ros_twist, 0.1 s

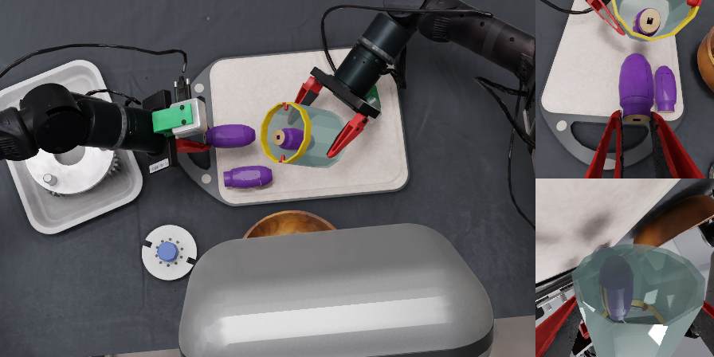R 378 -54 90, -67 65 -35, -73 -50 47, 86. L 386 109 95, -2 -70 -72, -100 -1 4, 23. Camera 154 39 1038, 17 -2 -99, -12 -99 0

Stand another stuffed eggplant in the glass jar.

right_twist: {linear: {x: 0.000, y: 0.000, z: 0.000}, angular: {x: 0.00, y: 0.00, z: 0.00}}
right_gripper: {position: 0.060}
left_twist: {linear: {x: -0.052, y: -0.038, z: 0.244}, angular: {x: 1.34, y: 0.04, z: 0.08}}
left_gripper: {position: 0.000}
